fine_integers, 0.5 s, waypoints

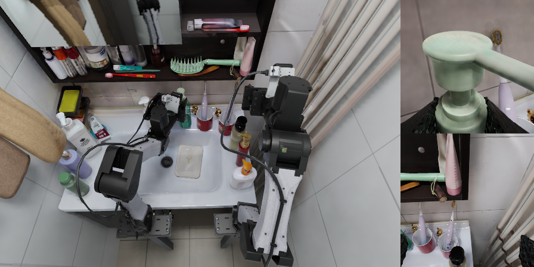R 265 -222 483, 93 -8 -37, -9 -100 0, 94. L 461 37 219, 91 -40 -9, -40 -92 -2, 34. Camera -160 -32 946, 53 -1 -85, -2 -100 -1
26483,-22151,48270,25578,-1160,17345,9399,46124,3744,21912,20899,-4626,19265,3432

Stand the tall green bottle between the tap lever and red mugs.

26493,-22151,48278,25566,-1157,17365,9400,47852,3479,21252,20737,-5098,18996,2426
